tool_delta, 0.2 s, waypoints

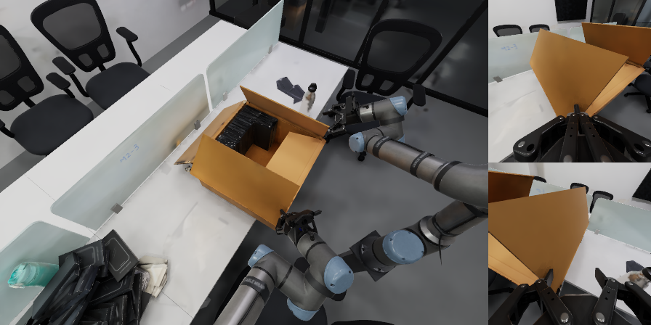R 372 833 699, -77 60 23, 16 -17 97, 87. L 143 822 254, -31 61 73, 92 0 39, 0. Camera 1107, 0 87 50, 100 0 0

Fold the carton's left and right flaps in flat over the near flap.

R510480509506494489501 L503516516497493502500
